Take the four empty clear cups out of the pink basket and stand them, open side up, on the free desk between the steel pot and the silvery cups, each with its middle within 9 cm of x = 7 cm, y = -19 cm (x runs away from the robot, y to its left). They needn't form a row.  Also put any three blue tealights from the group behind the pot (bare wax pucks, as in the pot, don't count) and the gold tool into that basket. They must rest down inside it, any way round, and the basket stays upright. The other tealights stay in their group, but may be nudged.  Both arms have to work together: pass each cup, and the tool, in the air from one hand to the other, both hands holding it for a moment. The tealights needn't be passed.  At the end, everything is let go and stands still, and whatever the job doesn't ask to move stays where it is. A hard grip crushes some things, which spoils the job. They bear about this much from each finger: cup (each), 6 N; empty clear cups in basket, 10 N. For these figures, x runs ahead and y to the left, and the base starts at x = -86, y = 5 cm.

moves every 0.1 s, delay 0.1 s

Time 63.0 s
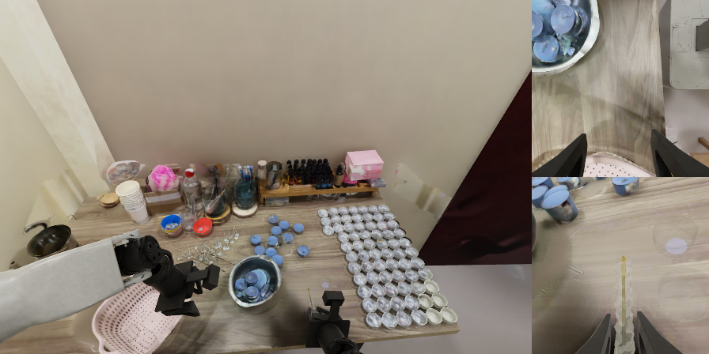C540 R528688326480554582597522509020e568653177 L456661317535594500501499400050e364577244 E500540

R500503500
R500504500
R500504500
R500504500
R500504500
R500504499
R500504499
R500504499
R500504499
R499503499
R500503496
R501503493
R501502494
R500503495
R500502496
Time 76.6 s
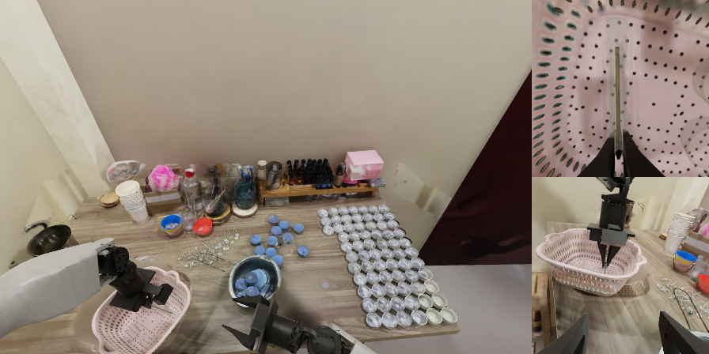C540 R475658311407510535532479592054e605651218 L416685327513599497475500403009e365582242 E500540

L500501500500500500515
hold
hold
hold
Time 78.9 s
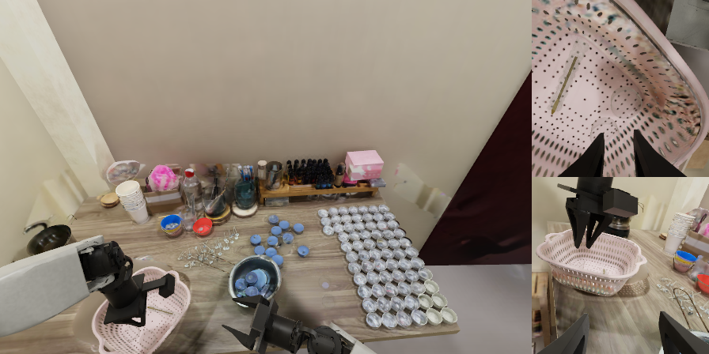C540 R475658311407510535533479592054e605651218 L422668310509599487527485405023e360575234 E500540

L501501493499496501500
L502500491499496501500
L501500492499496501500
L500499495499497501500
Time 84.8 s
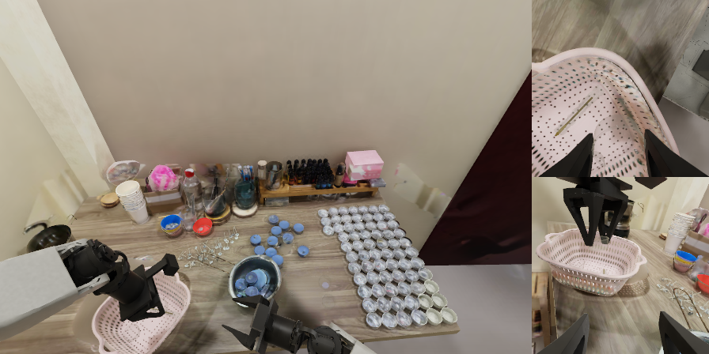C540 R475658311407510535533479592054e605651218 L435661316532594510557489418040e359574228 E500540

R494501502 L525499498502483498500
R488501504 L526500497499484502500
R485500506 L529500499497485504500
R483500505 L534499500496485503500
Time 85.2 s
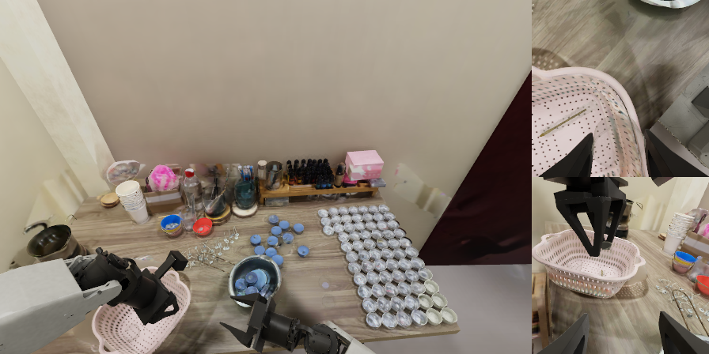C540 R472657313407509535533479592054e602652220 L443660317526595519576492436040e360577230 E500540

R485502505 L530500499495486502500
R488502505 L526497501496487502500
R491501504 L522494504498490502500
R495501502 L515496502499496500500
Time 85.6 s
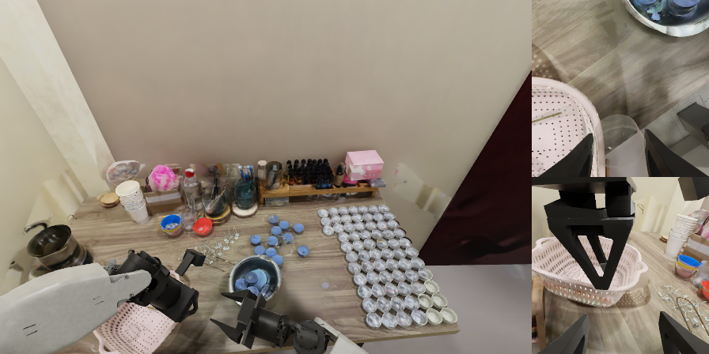C540 R467658315407509535533479592054e598653222 L453661316518597517588492452040e363583237 E500540

R495501501 L511498502499496500500e503496513
R495502501 L507498503499494501500e503493514
R494502501 L508495505499494501500e503493516
R495501501 L511491509501495500500
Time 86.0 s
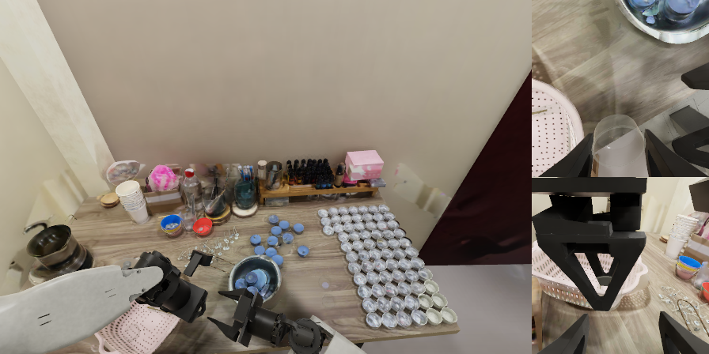C540 R465658316407509535533479592054e596654223 L456662315517598515591491459040e365583241 E500540

R495501501 L510492508501496500500
R496502501 L509497503499496500500
R496502500 L507498502499496500500e503493513
R497501500 L505499501e501492510
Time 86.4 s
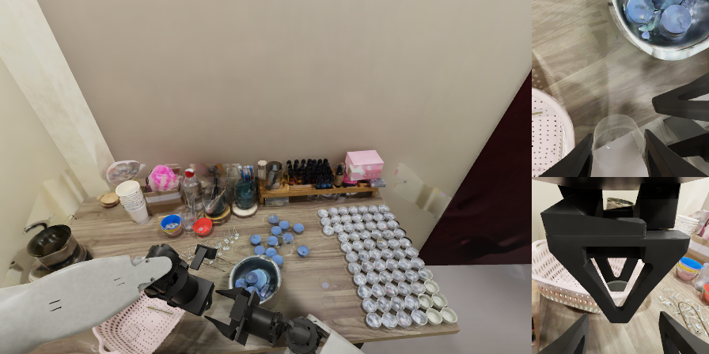C540 R464658316407509535533479592054e595654223 L460661316516598515593491464040e366583245 E500540

R498501499 L501495504
L500492507
L499496504
L499499501
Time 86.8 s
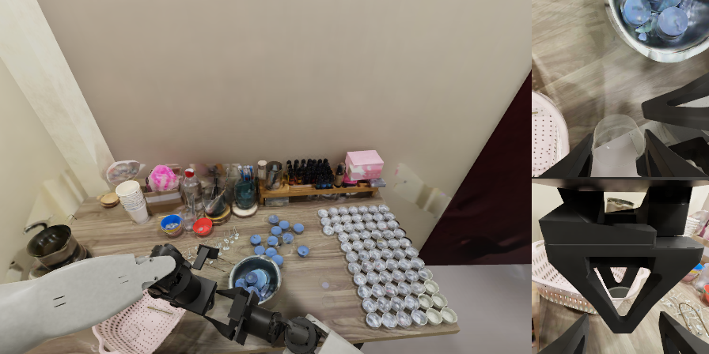C540 R464658316407509535533479592054e594654224 L460660317515598516593491465040e366582247 E500540

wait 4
R496502502
R492504503
R491504504
R493501502
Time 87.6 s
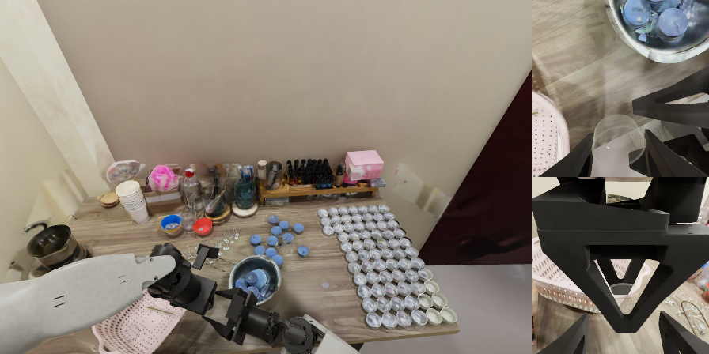C540 R461660317407510535533480592054e593654224 L460660317515598516593491465040e366581247 E500540

R495499503
R494499503
R493500503
R492499502
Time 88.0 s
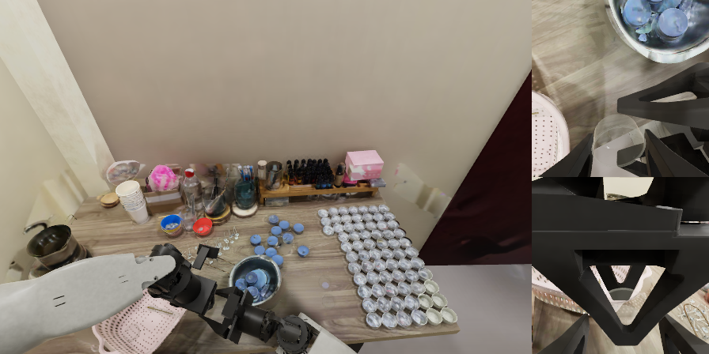C540 R459660318407510535533479592054e591655225 L460660317515598516593491465040e366581247 E500540

R494499502
R497499501
hold
hold
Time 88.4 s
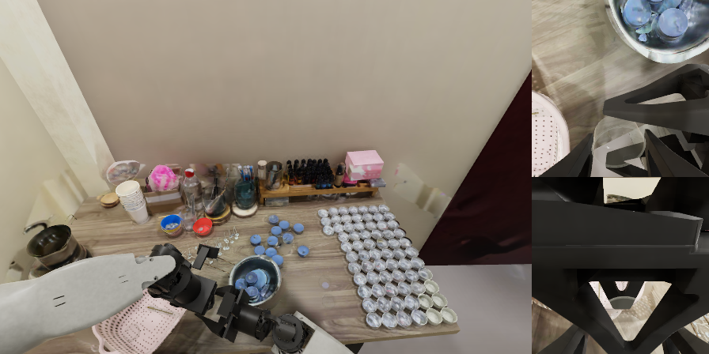C540 R458660318407510535533480592054e589655226 L460660317515597516593491465040e366581247 E500540

hold
R500499500501500501484
R501500500501500501484
R500501500500500500492
hold
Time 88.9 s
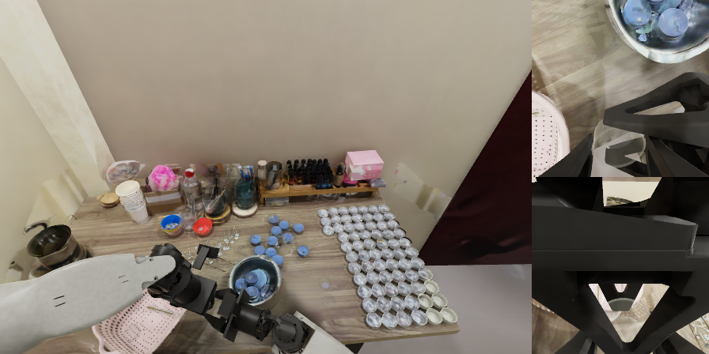C540 R458660318407509536533479592039e589655226 L460660317515597516593491465040e366581247 E500540

hold
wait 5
R500500500500500500505
R500500500500500500505
hold
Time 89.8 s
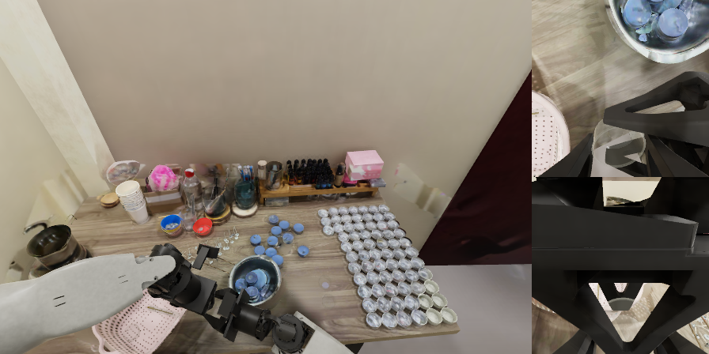C540 R458660319407509536533479592043e589655226 L460660317515597516593491465040e366581247 E500540

hold
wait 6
R500500500500500500494
R500500500500500500494
hold
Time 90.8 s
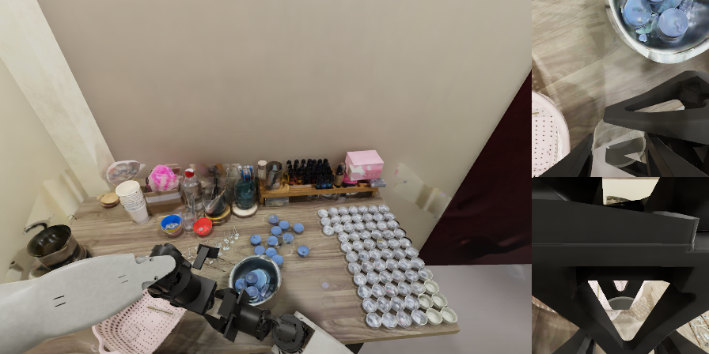C540 R458660319407509536533479592039e589655226 L460660317515597516593491465040e366581247 E500540

hold
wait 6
L500500500500500500511
L500500500500500500511
L500500501500500500508
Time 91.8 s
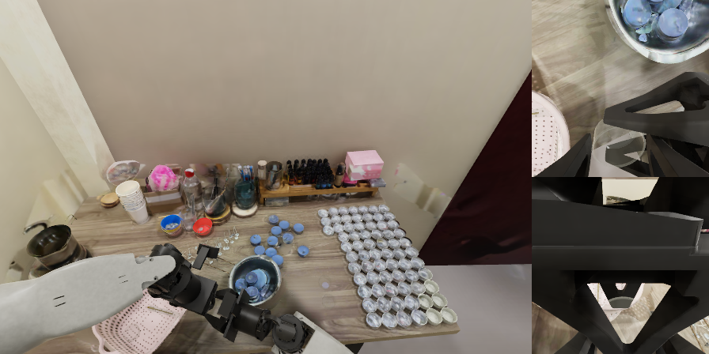C540 R458660319407509536533479592039e589655226 L460660317515597516593491465049e366581247 E500540

hold
hold
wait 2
R501503500 L499493499502500500500
R501506501 L498485498504500499500
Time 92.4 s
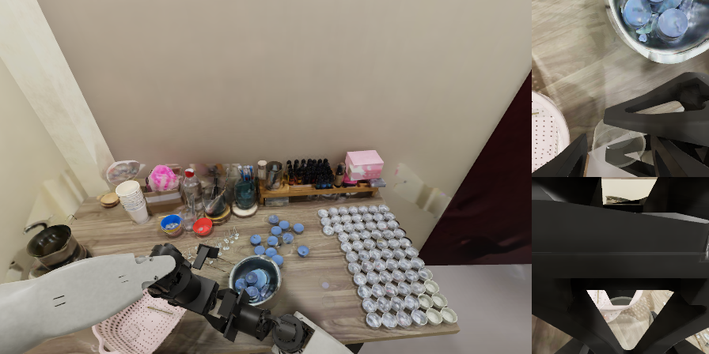C540 R458660319407509536533479592039e589655225 L460660317515597517593491465050e366581246 E500540

R516504499498507500500 L490488497506503498500
R530500496496515500500 L481494499506504498500
R537500488494518501500 L475501497505504499500e487483477
R538504485493517500500 L476503496504505499500e489483477
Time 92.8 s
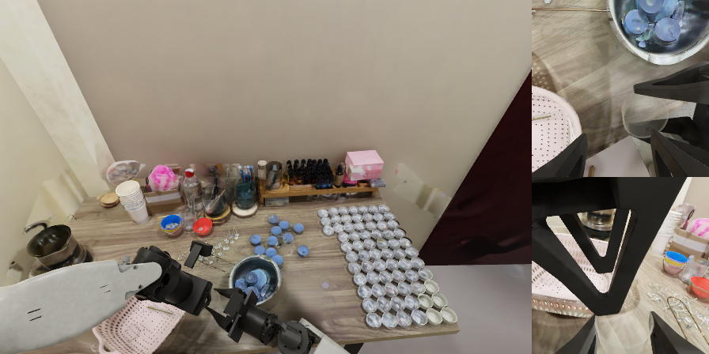C540 R466659319414509551549483586039e592655217 L455656317520595524591492459050e362577240 E500540

R537503487493517500500 L477500498503505499500
R537501490494517500500 L478495502504504498500
R536500492495517501500 L477500499502504499500
R534503494494517501500 L476503497500504501500
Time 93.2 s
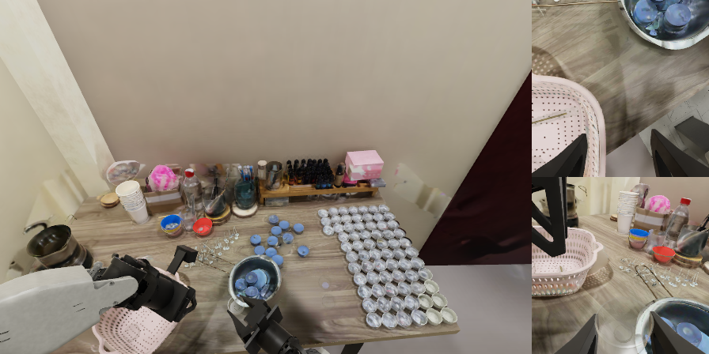C540 R481659317429514570569489572039e595655201 L448656316524593527587491451050e359572232 E500540

R533506497494517500500 L477505497500504501500
R532505500494517500500 L478505496501505500500
R530505505494518501500e482499471 L477505496502505499500
R529505508495518502500e477500474 L476505497502504499500
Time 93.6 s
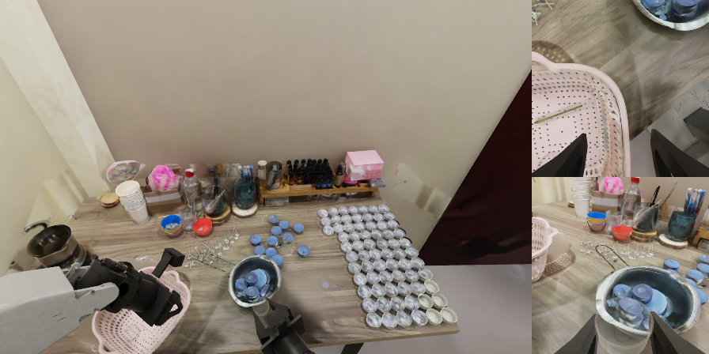C540 R496661318450520584585493553039e592654189 L440657315527593526582492444050e357569226 E500540

R527508510495518502500 L476506497501504500500
R527510513494517501500 L477506496500504500500
R515506508496510501500e490501498 L486504497e499497492
R515506511497511501500 L485504497498502502500
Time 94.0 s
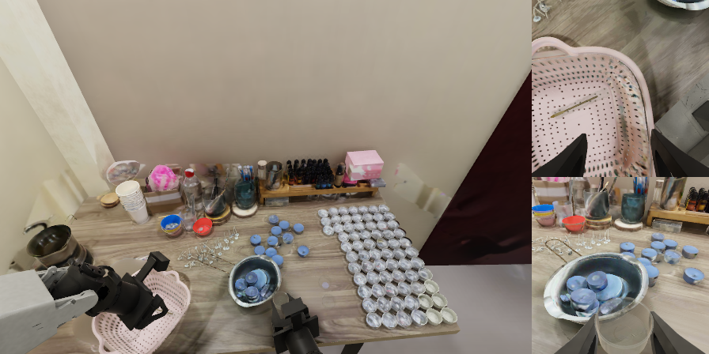C540 R506663323469525592595498532039e585654184 L432659314529592526579492440050e356566221 E500540

R511505508498507500500e499502506 L491504497497502501500e500500498
R517509513497511500500 L487505498497503502500
R510504510498507500500e498502508 L491504498498502501500e500500498
R517507513497510501500 L487505496498503502500
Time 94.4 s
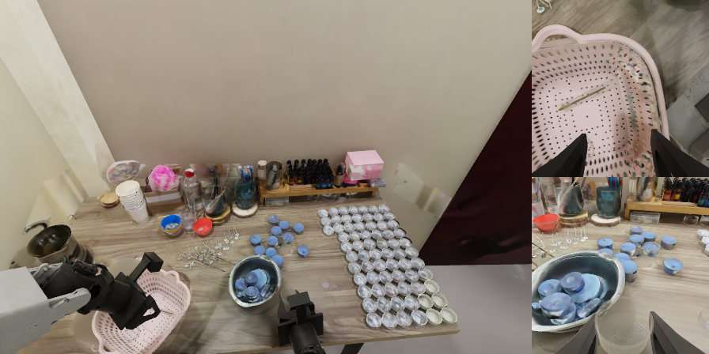C540 R512666327482528594598498519039e582655185 L429659314528593522577492436050e356566220 E500540

R511504510498507501500e498502509 L492504496498502501500e500499498
R518508514497511500500 L485504497498502502500
R510505510498507500500e497502510 L490503498e500499498
R515507513497511500500 L485503499498503502500
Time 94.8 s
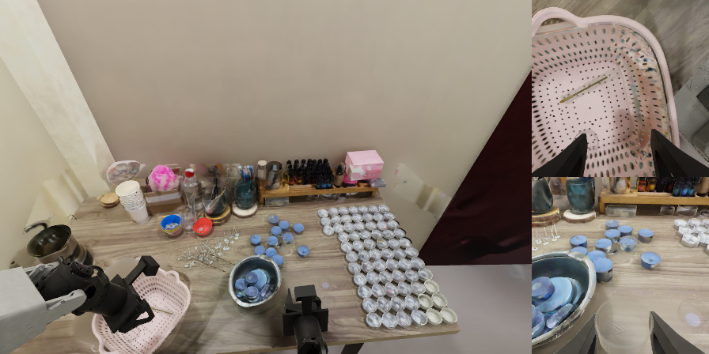C540 R518669331494532595600500507039e579656188 L425661313528594519574492433050e356566219 E500540

R522508518496514500500 L482505497497504503500
R516507514497510501500e486503509 L486504499498502502500e500499499
R509509514497509502500 L486505499497502503500
R505509508498506500500e497502511 L492503498498502502500e500501501
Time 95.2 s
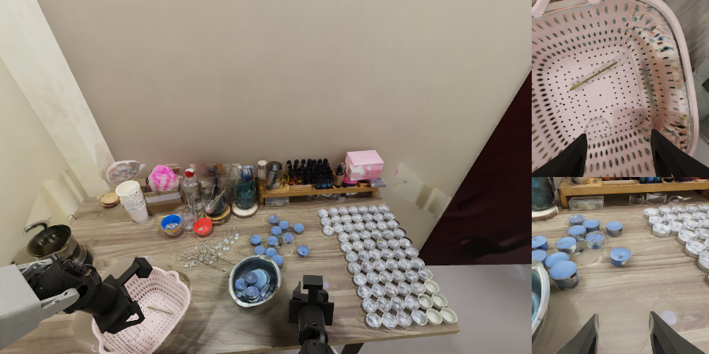C540 R524671336507535593600500493039e573657192 L420662312526596514571491430050e356565219 E500540

R512514512497510500500 L488506499497503503500
R504519513499506500500 L489507497496502503500
R499524512500503500500 L489508499497501503500
R494523509 L493507499
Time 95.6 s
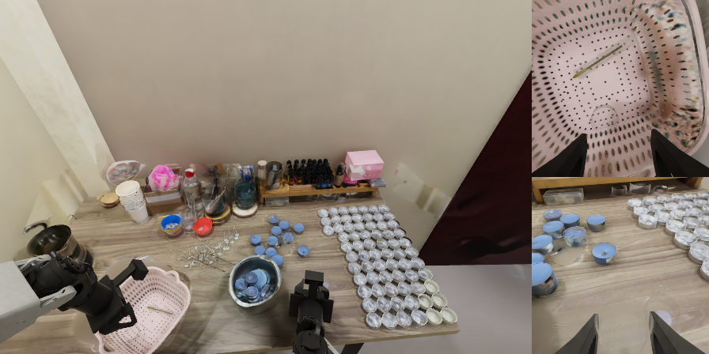C540 R527679341516537591599499483039e570657195 L415663312522597511570492429050e356566219 E500540

R494518506 L495506498498500501500
R495513505 L496506497
R496510505 L497505498498500501500
R497505504 L499504498
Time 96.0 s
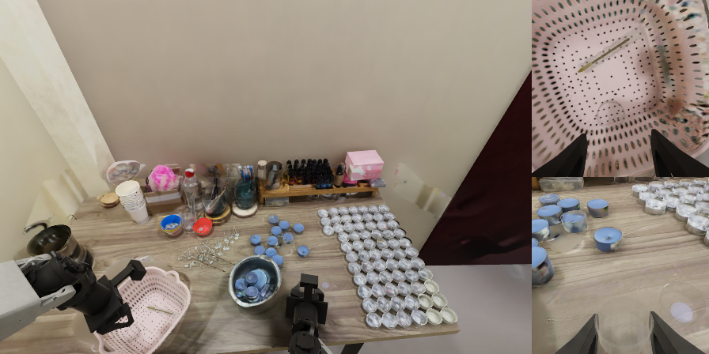C540 R525685342516538591599499483039e569658198 L413665312520597509570492429050e356566220 E500540

R499503502 L498506498498500501500
R499502501 L496507497498500502500
R499504501 L495508497498500502500
R499505500 L495508497498500502500
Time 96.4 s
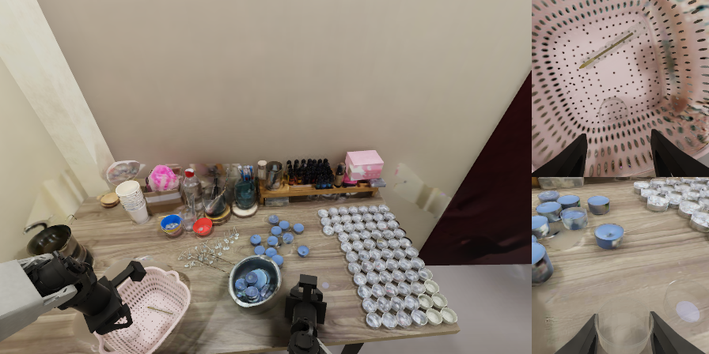C540 R525687343516538591599499483039e568658198 L412666311518598508570492429050e356567221 E500540

R499504501 L495508497497500502500
R499503501 L497507497
R499502500 L500505498
R499502500 L500503498
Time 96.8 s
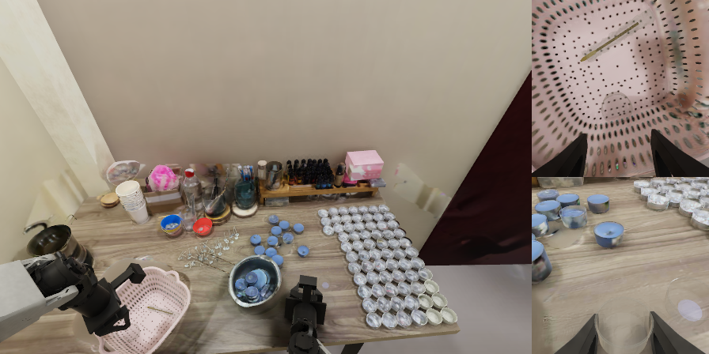C540 R525687343516537591599499483039e568658198 L411668311517598506570492429050e356567221 E500540

L500502498
L500502498
R499502500 L500502498
L500502499
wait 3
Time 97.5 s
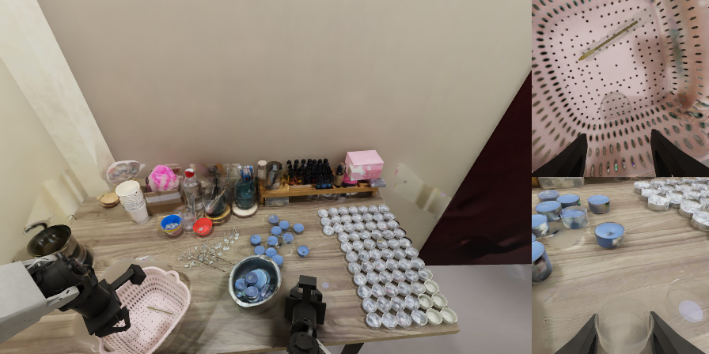C540 R525687343516537592599499483039e568658199 L411668311517598505570492429050e357568223 E500540

hold
R500501499499500500517 L500511500495505501500
R500501499499500500517 L499522500490511503500
R500498499500500500511 L500528504488513504500
R499496499 L504523507489512503500
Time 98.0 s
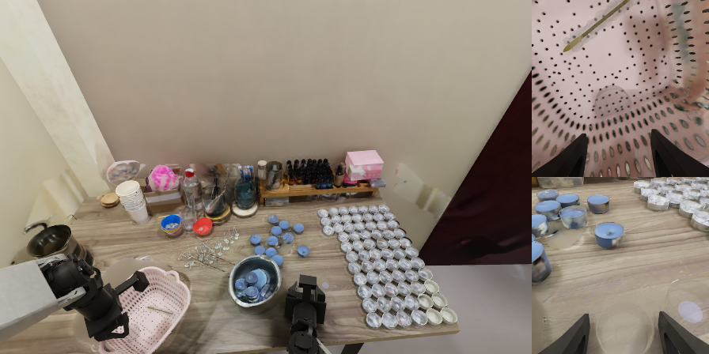C540 R525687343516537591599499483054e568658199 L409677308513599490561484423050e358571228 E500540

R500495499 L503512509494507502500
R500492498500499501500 L502509507498502503500
R501490497 L501510501498500504500
R502490496500499500500 L500510499498500504500
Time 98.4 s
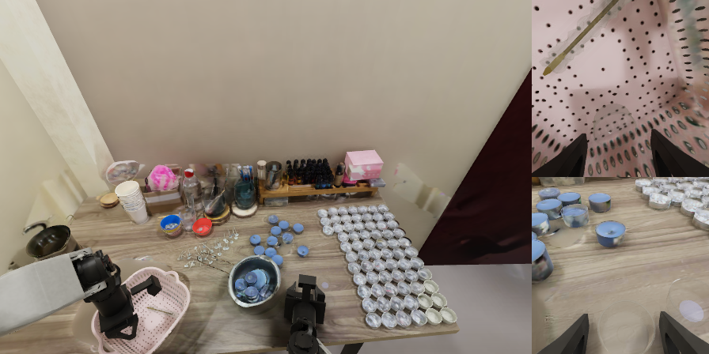C540 R524686343514539591599500484055e569658198 L410682310508598482557481420050e361576236 E500540

R503489497501497499500 L501508500e503510502
R503490498501495500500 L502505501e502508499
R504490498501495500500e507499492 L500507497
R505490497501495499500e506499492 L499509494
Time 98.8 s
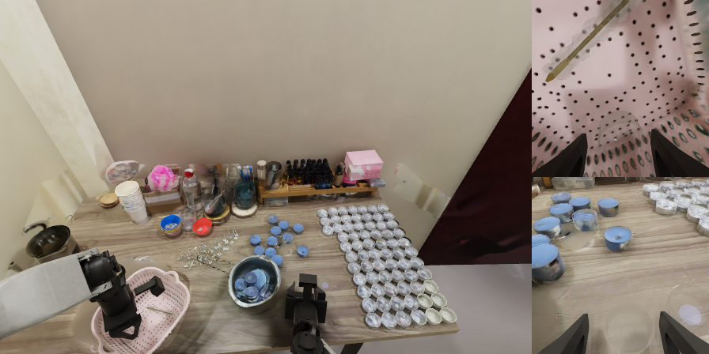C540 R523684342507539592600500492055e572658197 L410684310506598482557481420050e362578237 E500540

R504490496501496499500 L500506498
R502489497501496500500 L500504501
R504491499 L500503501
R504495500
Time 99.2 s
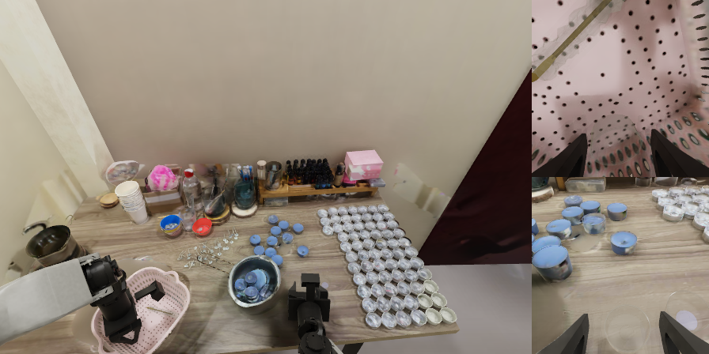C540 R524681341503538592600500497055e574657196 L410686309506598481557481420050e362579237 E500540

R503497500
R502497500
R502497500
R502497500
R502497499
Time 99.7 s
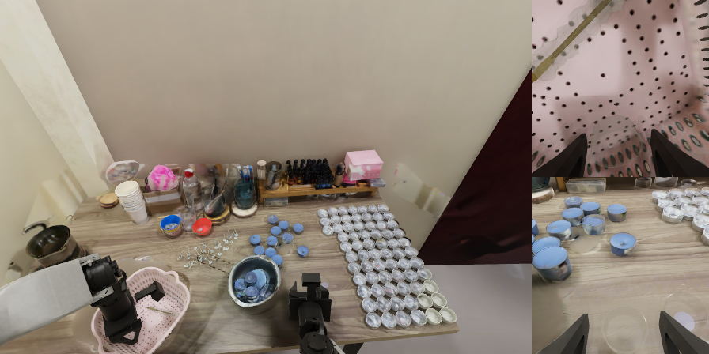C540 R524681341503538592600500497055e574657195 L410686309506598481558481420050e362579237 E500540

R502498500
hold
hold
hold
L500500500500500500488
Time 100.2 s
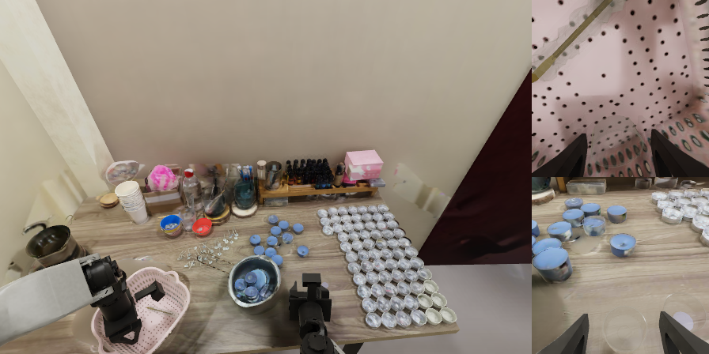C540 R524680341503538592600500497055e575657195 L410686309506598481558481420050e362579237 E500540

L500500500500500500488
L500500500500500500493
hold
hold
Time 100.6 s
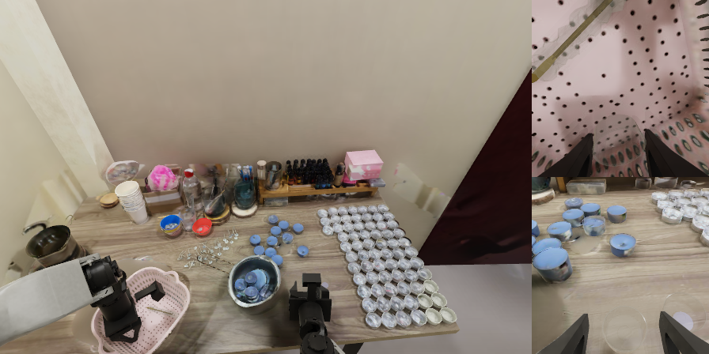C540 R524680341503538592600500497055e577657195 L410686309506598481558481420041e362579237 E500540

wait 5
R498486498502492500500 L501497502500500499500
R496472497505485500500 L502495503501500498500
R496468494506482499500 L502492504502500497500
R494474491506483498500 L502489505502500497500
R485480486506483499500 L501486506502500497500
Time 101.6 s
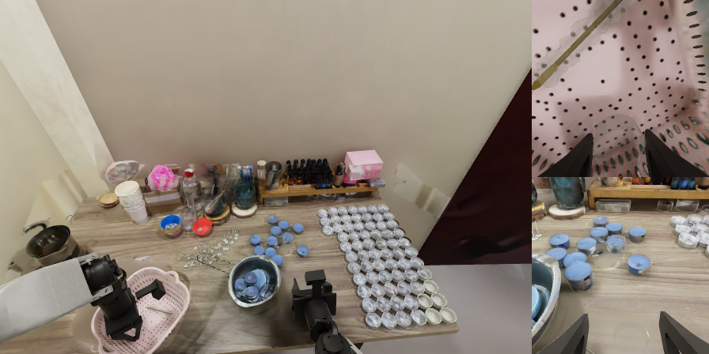C540 R522670339482532593598499519055e588656196 L411685310509598483557481420041e362578236 E500540

R479483482505482500500 L502484508503500496500
R476487478505482500500 L504479510504500494500
R475488477506482499500 L504477511505499494500
R478492479506484499500 L505470507505499494500
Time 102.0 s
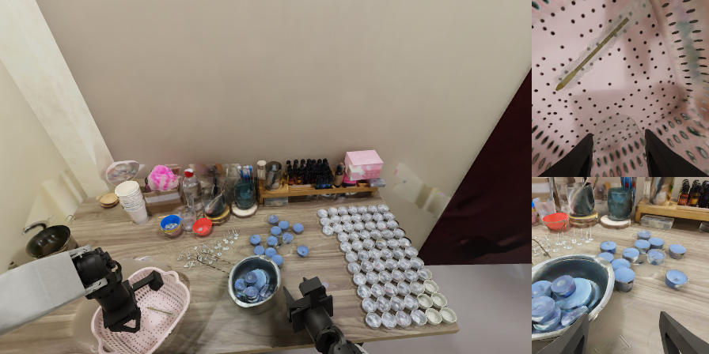C540 R512665330458525587590497544055e600653197 L413678314517598488556480419041e360576234 E500540

R480492481505486499500 L506464503505500493500
R484492486504489500500 L505466501504500494500
R479491485505487500500 L511473501506494495500
R474491482506484500500 L520478500508489494500
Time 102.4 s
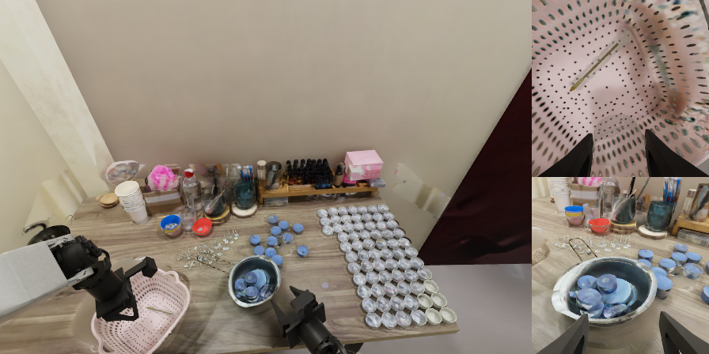C540 R503662323443520579580494560055e607651199 L417665317525597497557483420041e358572229 E500540

R471492482506482500500e508498513 L531485497509487493500
R472492486506483500500e505499516 L533494495509486493500
R470493490506484500500 L535500493505487497500
R468495492506484499500 L537500494502487500500
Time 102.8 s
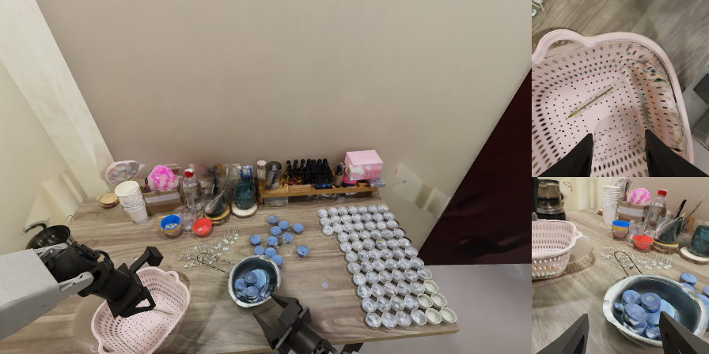C540 R490658315424514563562489577055e610650204 L429661317531594516572487432041e357570225 E500540

R482498498504490499500 L527498497500493501500
R481497501504490500500 L531498498498493501500
R472497498504486500500 L532499500497489504500
R478499499503489499500 L528499498498493502500
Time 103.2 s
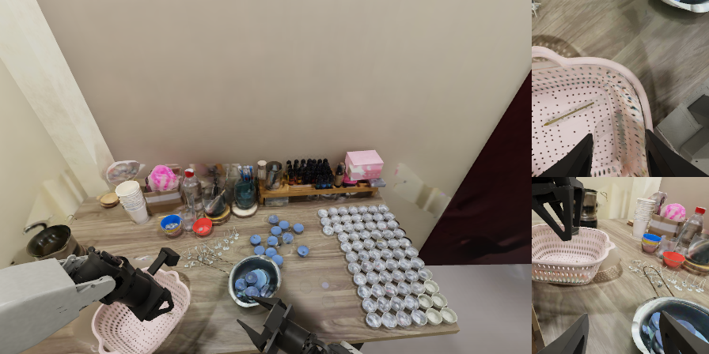C540 R481660312414512549547484587055e609650212 L438661318523595520583491445041e359574229 E500540

R477494505505490501500 L537498496497494501500
R470497503505487501500 L535499498496489503500
R475500503503490500500 L527498500497492502500
R477496510502497500500 L530498499497495500500e510507524
